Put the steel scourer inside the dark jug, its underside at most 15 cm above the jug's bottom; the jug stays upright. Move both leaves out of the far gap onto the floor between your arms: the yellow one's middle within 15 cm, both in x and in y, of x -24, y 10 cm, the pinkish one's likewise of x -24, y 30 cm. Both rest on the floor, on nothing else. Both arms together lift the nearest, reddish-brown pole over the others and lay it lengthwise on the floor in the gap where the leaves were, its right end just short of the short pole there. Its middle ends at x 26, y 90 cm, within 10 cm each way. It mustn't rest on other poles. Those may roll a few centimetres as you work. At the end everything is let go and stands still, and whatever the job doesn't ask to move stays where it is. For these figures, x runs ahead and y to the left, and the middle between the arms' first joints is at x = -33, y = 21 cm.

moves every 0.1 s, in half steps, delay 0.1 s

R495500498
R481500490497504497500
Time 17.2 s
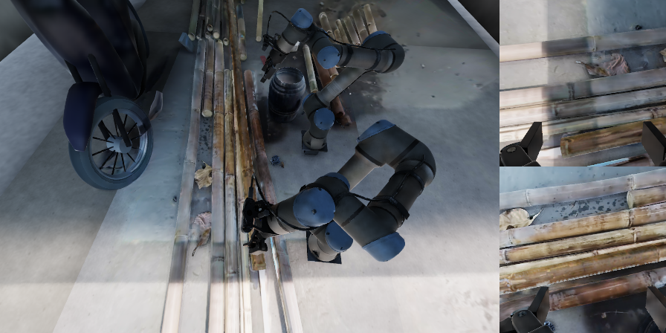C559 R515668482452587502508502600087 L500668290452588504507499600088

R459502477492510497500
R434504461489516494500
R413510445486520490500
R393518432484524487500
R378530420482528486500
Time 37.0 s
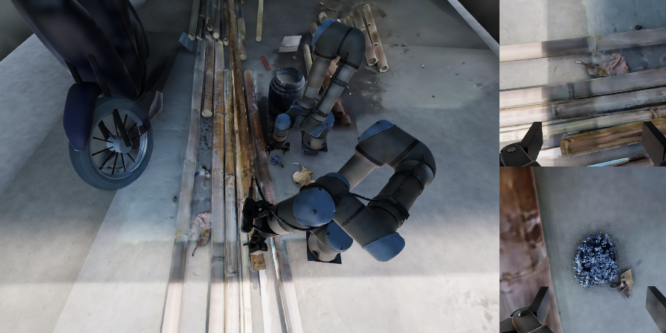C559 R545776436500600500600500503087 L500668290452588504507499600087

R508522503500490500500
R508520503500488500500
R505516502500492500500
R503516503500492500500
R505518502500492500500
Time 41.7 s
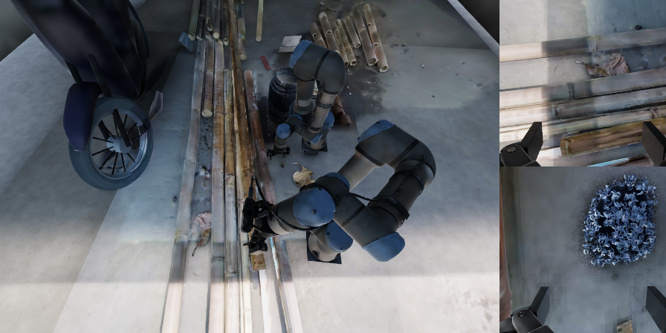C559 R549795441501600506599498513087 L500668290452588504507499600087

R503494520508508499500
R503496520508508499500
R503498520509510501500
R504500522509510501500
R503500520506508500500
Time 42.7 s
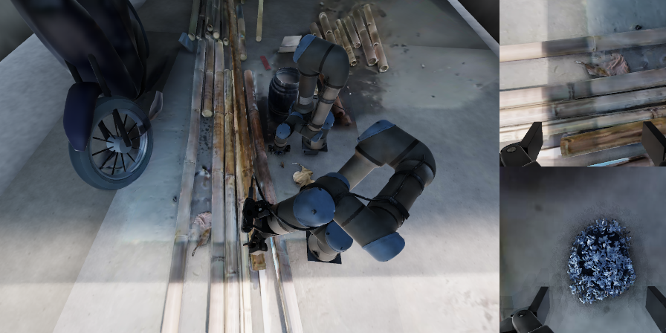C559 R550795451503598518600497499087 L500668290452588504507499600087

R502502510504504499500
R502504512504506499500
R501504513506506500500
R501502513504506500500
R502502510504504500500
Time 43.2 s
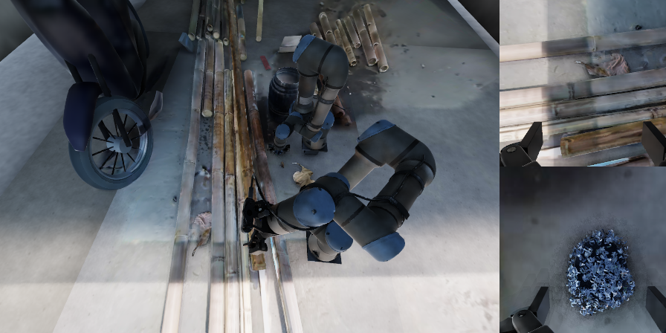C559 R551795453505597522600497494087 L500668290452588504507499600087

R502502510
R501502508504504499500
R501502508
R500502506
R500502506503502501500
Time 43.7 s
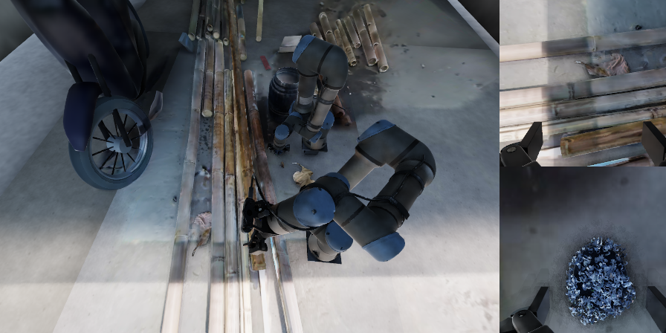C559 R551796455506597523600496492087 L500668290452588504507499600087

R500502506
R500502506504504500500
R503502507
R500500506
R501500508502502499500
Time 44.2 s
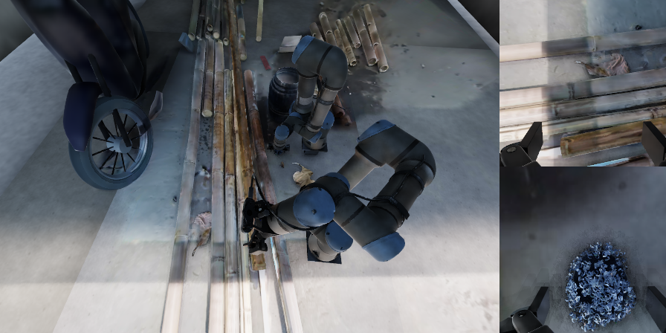C559 R551796456506597525599497490087 L500668290452588504507499600087

R500500506
R500502506502504499500
R500502504
R500502506502504499500
hold
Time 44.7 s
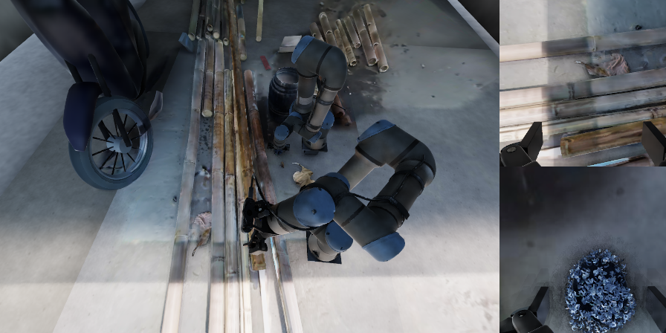C559 R551796458507596526599496488087 L500668290452588504507499600087

hold
hold
hold
R500500500500500500460
R500500500500500500460
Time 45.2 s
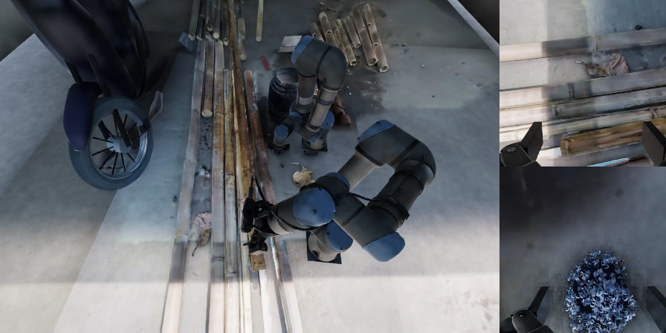C559 R551796458507596527599496487086 L500668290452588504507499600087

R500500500500500500460
R500500500500500500460
R500500500500500500460
R500500500500500500460
R500500500500500500460
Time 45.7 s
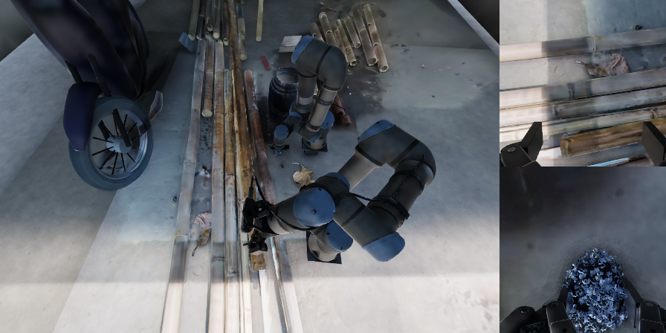C559 R551796458507596527599496487050 L500668290452588504507499600087

R500500500500500500460
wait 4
R500474500
R500448500
R488410496498498501490
R476396494498494501490
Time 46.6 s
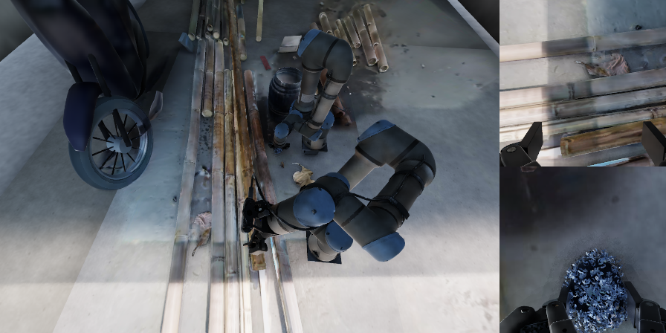C559 R551791458507596527599496487050 L500668290452588504507499600087

R449388490494484500490
R432394490491474499490
R417400489489468498490
R414402488489468498490
R411402487487470499490
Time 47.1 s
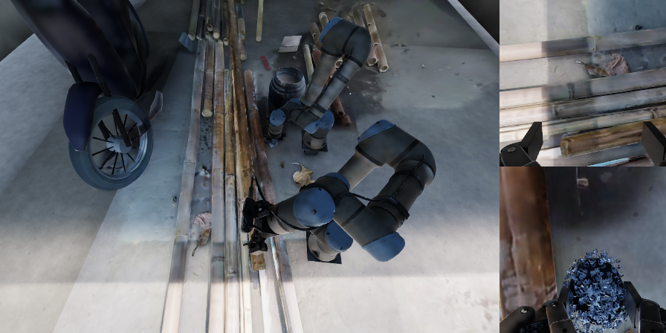C559 R536765456504598522600495506050 L500668290452588504507499600087

R414402488487470499490
R414402488487468499490
R413402486489468500490
R413404486489468500490
R413404486489470498490
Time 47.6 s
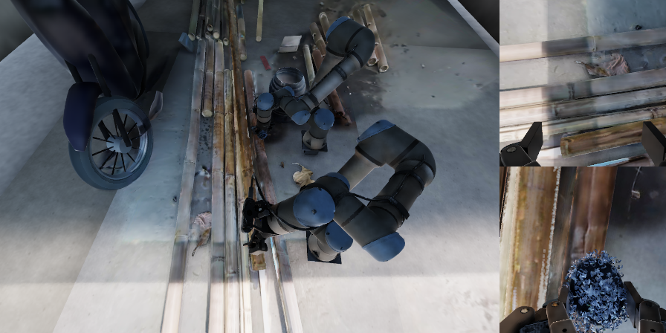C559 R517743453500599513595496531050 L500668290452588504507499600087

R414404488489468498490
R414404488489468498490
R416404487489468498490
R414404488489470498490
R423414489490472497490
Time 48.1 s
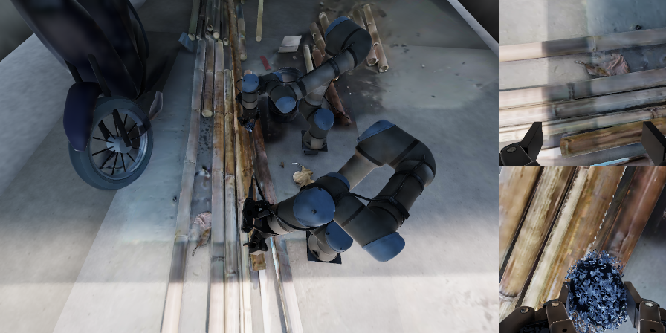C559 R499723450499600505586498551050 L500668290452588504507499600087

R430422490491474499490
R461454493495484498490
R483480496497494499490
hold
hold
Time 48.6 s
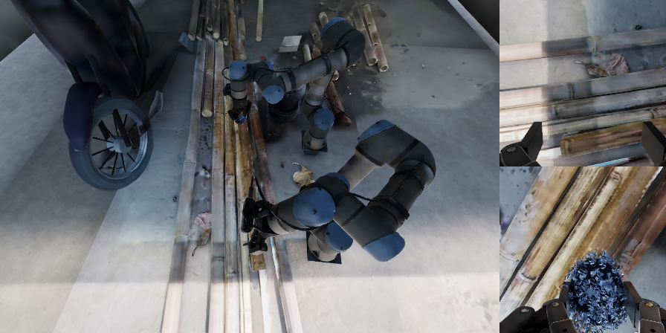C559 R489712449500600500578499562050 L500668290452588504507499600087

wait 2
R500498511498502501490
R505494547498510501490
R514486599500520500490
R532480652500530500490
R553474690500538500490
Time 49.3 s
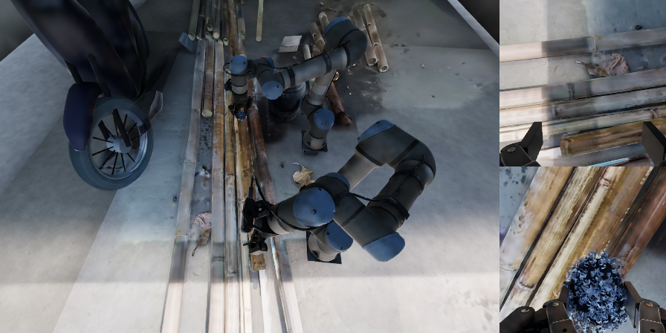C559 R491710463500600500584500554050 L500668290452588504507499600087

R578472716500544500490
R607470725500550500490
R636472722500552500490
R662472710500554500490
R680474686500554500490
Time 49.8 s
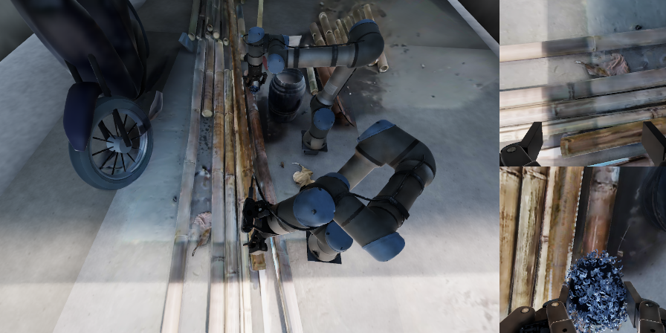C559 R515703512500600500598500519050 L500668290452588504507499600087

R688476657500552500490
R687478626500550500490
R672482593500544500490
R649486565500536500490
R616492541500526500490
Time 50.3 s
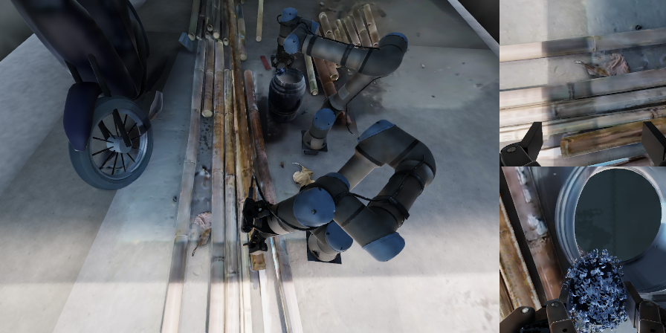C559 R551699538500600500599500485050 L500668290452588504507499600087

R572496522500516500490
R533498507500508500490
R509500501
hold
hold
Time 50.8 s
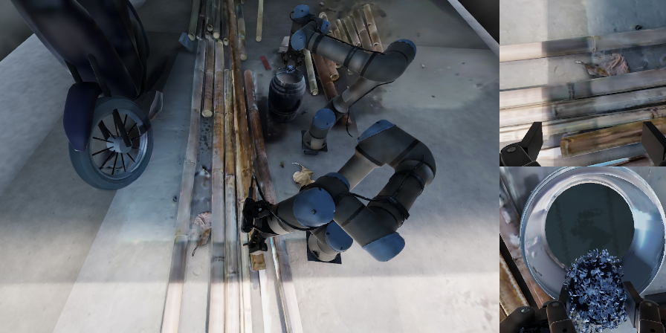C559 R563698542500600500597500475050 L500668290452588504507499600087

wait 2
R501512502
R501524504
R501528504
R502528506
R500528506
R500528506
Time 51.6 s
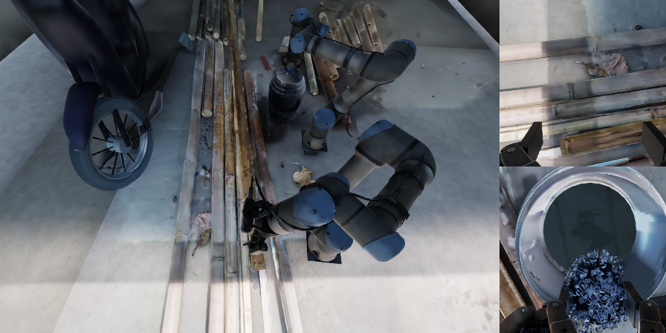C559 R563702543500600500597500475050 L500668290452588504507499600087

R500528504
R500530504
R500528504
R500528504
R501530504
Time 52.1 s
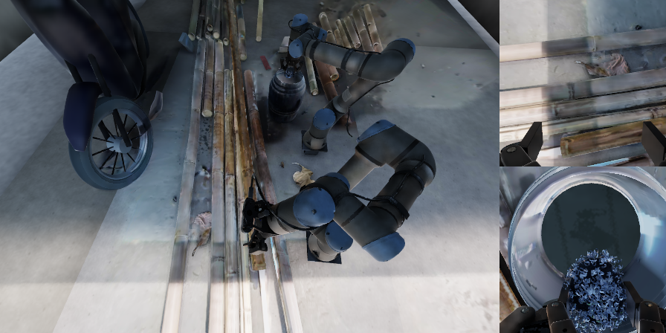C559 R563709544500600500597500475050 L500668290452588504507499600087

R501528504
R501528502
R500528500
R500528500
R500528500
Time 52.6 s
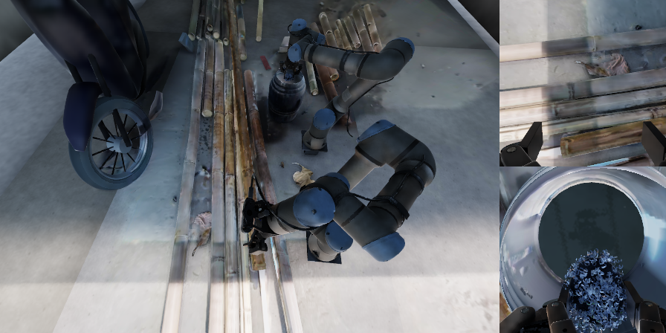C559 R564715544500600500597500475050 L500668290452588504507499600087

R500530500
R500530500
R500528500
R500530500
R500528500
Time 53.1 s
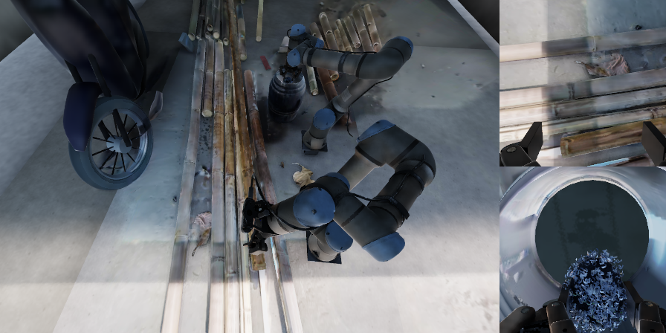C559 R563721544500600500597500475050 L500668290452588504507499600087

R500530500
R500530500
R500528500
R500528500
R500530500
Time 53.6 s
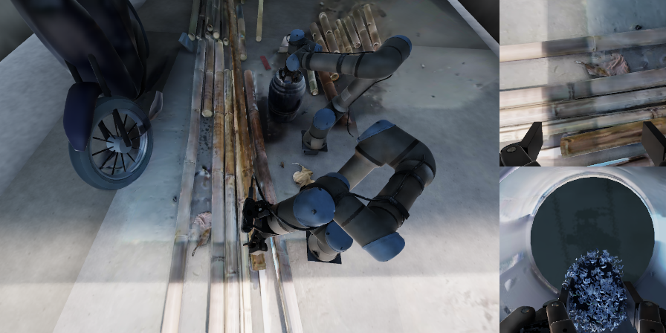C559 R563727544500600500597500475050 L500668290452588504507499600087

R502530499
R500528500
R500530500
R500528500
R499528498
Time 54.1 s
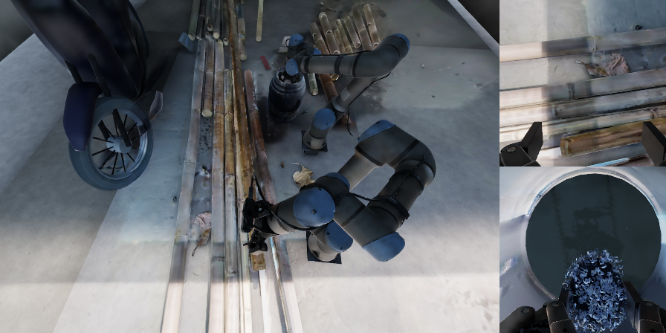C559 R563733544500600500597500475050 L500668290452588504507499600087

R499530498
R499528496
R498528494
R496528491
R496528491
